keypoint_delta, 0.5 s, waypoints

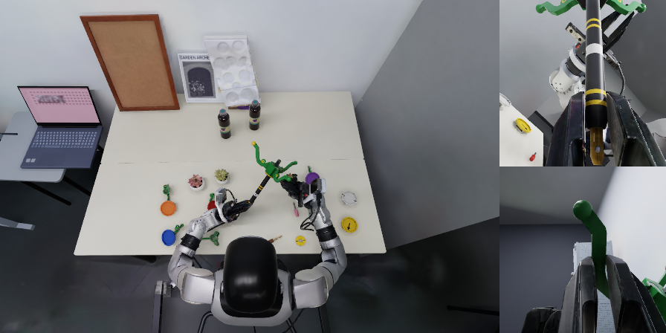R 104 702 298, -70 -71 11, 12 4 99, 10. L 5 842 273, 84 -52 18, -28 -69 -67, 15. Camera 1030, 0 90 44, 100 -1 0

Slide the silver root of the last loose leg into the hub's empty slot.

R499501499498499484501500514 L500500500504510510496490490
